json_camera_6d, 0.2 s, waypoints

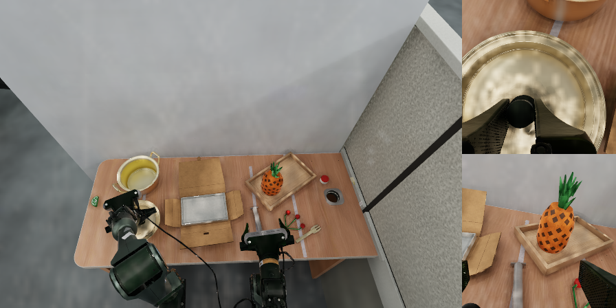R 109 235 887, -2 -57 82, 98 -16 -8, 100. L -346 236 968, -16 23 96, 90 -36 24, 22. Camera 1001, 0 -56 -83
{"right": {"position": [0.109, 0.235, 0.887], "rotation": [-0.180, -0.805, -0.565, 0.983, -0.162, -0.084], "gripper": 0.100}, "left": {"position": [-0.346, 0.236, 0.968], "rotation": [-0.399, -0.905, 0.149, 0.902, -0.358, 0.240], "gripper": 0.022}}

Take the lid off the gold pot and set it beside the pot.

{"right": {"position": [0.109, 0.235, 0.887], "rotation": [-0.181, -0.805, -0.566, 0.983, -0.162, -0.084], "gripper": 0.100}, "left": {"position": [-0.349, 0.240, 0.981], "rotation": [-0.400, -0.906, 0.137, 0.901, -0.361, 0.241], "gripper": 0.006}}
